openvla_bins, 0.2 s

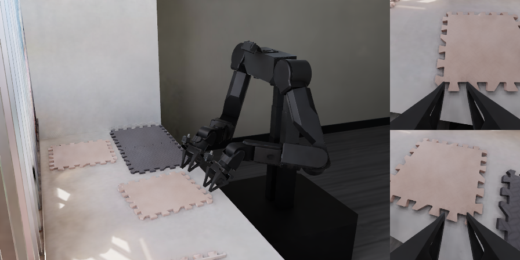R -36 158 1766, -53 83 -21, -67 -25 70, 41. L 52 218 1609, -62 78 -7, -47 -30 83, 42. Base. Camera 801, 0 -94 -34

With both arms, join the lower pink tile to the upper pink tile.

128 128 128 128 128 128 107 128 128 128 128 128 128 106 126 131 128
